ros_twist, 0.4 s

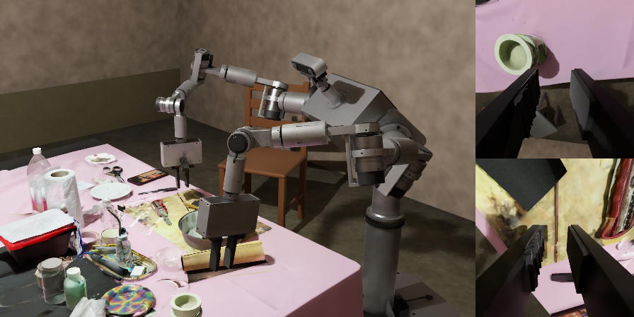R 701 -321 76, 0 0 -100, 100 -4 0, 23. L 825 428 181, 17 4 -98, -96 -22 -17, 30. Base. Camera 1221 1513 866, -35 -87 -34, -93 37 0

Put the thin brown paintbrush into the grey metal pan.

right_twist: {linear: {x: 0.008, y: -0.003, z: -0.016}, angular: {x: 0.03, y: -0.02, z: 0.03}}
right_gripper: {position: 0.023}
left_twist: {linear: {x: 0.000, y: 0.000, z: 0.000}, angular: {x: 0.00, y: 0.00, z: 0.00}}
left_gripper: {position: 0.028}
cmd_vel: {linear: {x: 0.000, y: 0.000}, angular: {z: -0.002}}
